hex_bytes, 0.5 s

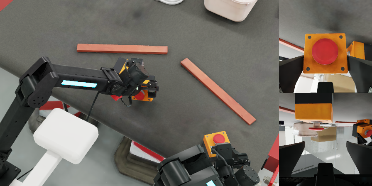R 248 1247 673, -9 30 95, -99 3 -10, 84. L 9 1265 936, 34 75 57, -93 21 29, 77. Camera 1350, 0 81 58, 100 0 0

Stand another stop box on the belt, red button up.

8008008008008008000018758107D176DACC4BF4DC
